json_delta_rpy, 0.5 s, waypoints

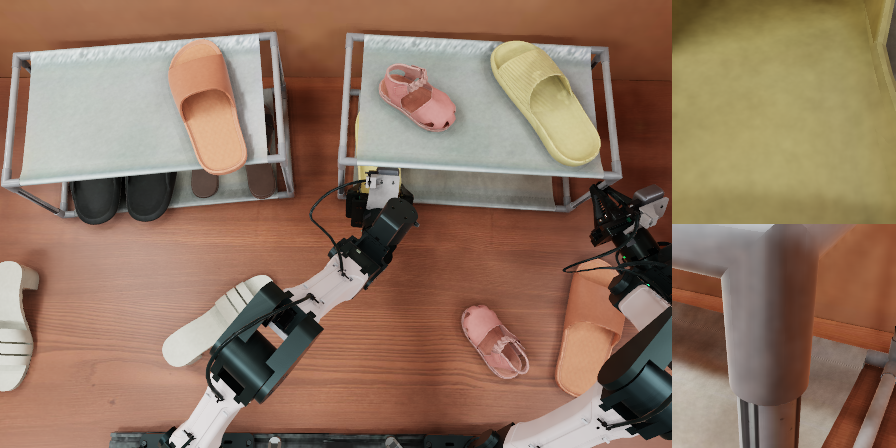R 464 -471 126, 92 37 -13, 37 -93 -1, 12. L 498 -80 39, 85 -9 -51, -9 -100 3, 80. Camera 152 6 969, 28 0 -96, 1 -100 0

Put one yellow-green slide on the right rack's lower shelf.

{"right": {"position": {"x": 0.1, "y": -0.1, "z": 0.0}, "rotation": {"roll": 0.0, "pitch": 0.0, "yaw": -0.1}, "grip": 0.00}, "left": {"position": {"x": -1.7, "y": 3.1, "z": -1.7}, "rotation": {"roll": 0.6, "pitch": 0.2, "yaw": 1.0}, "grip": 0.69}}
